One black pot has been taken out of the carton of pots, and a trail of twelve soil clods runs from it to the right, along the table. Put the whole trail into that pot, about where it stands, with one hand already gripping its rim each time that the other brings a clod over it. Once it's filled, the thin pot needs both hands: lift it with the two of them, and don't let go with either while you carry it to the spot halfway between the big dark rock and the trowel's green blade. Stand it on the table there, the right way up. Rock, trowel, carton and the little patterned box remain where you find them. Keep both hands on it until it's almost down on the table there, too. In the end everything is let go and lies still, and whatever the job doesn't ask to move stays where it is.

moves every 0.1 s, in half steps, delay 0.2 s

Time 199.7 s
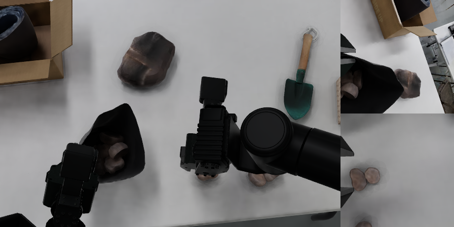C572 R519745299499600500599501490046e589658261 L460724302496564576596523485009e422693191

hold
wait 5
R503508509500490500496
R505518517500480500500
R508532524500480498500
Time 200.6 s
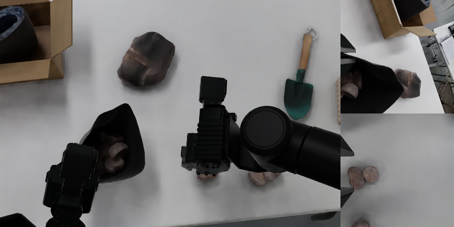C572 R519745300499600500600501493046e588657262 L460724302496564576596523485009e422693191

R509536522500482498500
R508530515500486498500
R505524509
R502524502
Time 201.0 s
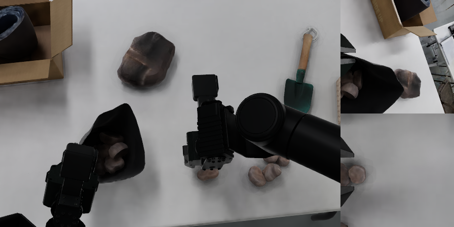C572 R520752304500600500600500508043e581657263 L460724302496564576596523485009e422693191

R500524498
R501522496
R501518496
R503516496
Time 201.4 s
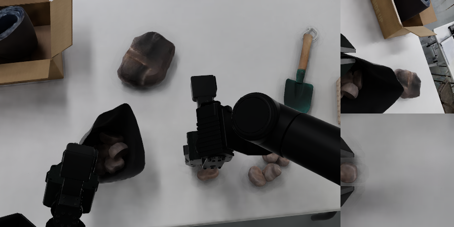C572 R521756305500600501600500509043e578658263 L460724302496564576596523485009e422693191

R501516496
R501518496
R501512496e495514493
R501506496498500500460e501512494
